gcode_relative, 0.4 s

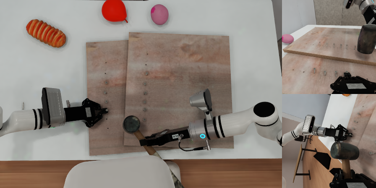R 179 -49 103, -15 88 -45, 32 -39 -86, 24. L 279 79 29, 17 -84 -51, -98 -20 0, 4. Camera 144 -11 881, 22 -3 -98, -2 -100 3

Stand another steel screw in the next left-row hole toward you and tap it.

T1 G91 G1 X0.0 Y0.0 Z0.0 A0.0 B0.0 C0.0 S0.0
T2 G91 G1 X-2.8 Y13.5 Z9.5 A-0.2 B-0.1 C0.0 S17.5
